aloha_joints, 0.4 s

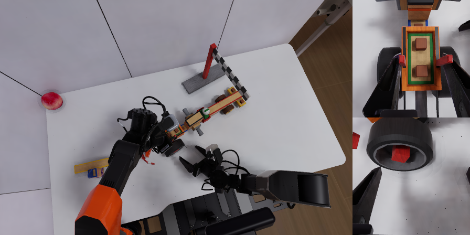R joints 68 112 -29 -60 -31 46, 238 18 52, 76 52 -40, 28 -81 -52, 93. L joints -30 106 -82 33 -24 35, 320 69 128, 18 -60 -78, -95 -31 2, 45. Camera 177 86 823, 27 -7 -96, -26 -97 0
[-0.531, 1.844, -1.436, 0.568, -0.424, 0.617, 0.49, 1.178, 1.960, -0.499, -1.039, -0.548, 0.808, 0.99]

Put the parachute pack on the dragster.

[-0.531, 1.848, -1.404, 0.541, -0.424, 0.618, 0.31, 1.178, 1.960, -0.499, -1.039, -0.548, 0.808, 1.00]
